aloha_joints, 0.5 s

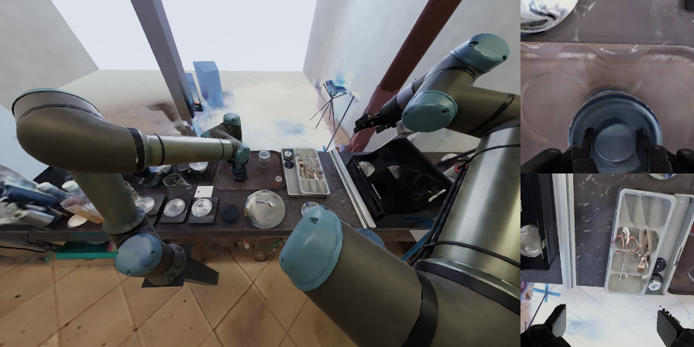R joints 46 -126 110 -95 -71 -41, 377 -443 422, 47 0 -88, -2 100 -1, 88. L joints 46 -74 106 -122 -91 -43, 489 102 101, -1 0 -100, 0 100 0, 44. Camera -115 -1 755, 64 -3 -77, -3 -100 2
[0.810, -1.284, 1.842, -2.134, -1.580, -0.750, 0.50, 0.798, -2.203, 1.915, -1.661, -1.242, -0.719, 1.00]

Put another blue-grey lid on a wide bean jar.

[0.933, -1.415, 1.616, -1.781, -1.580, -0.627, 0.05, 0.798, -2.203, 1.915, -1.661, -1.242, -0.719, 1.00]
